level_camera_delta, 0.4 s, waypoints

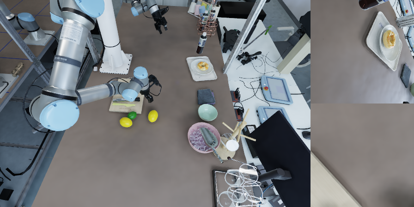R -53 929 692, 7 98 16, 63 8 -77, 82. L 88 795 1314, 45 71 -54, 45 -70 -55, 88. Camera 1017, 1 82 57, 100 -1 0

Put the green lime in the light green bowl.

R387498359473439508499 L500500500500500500499
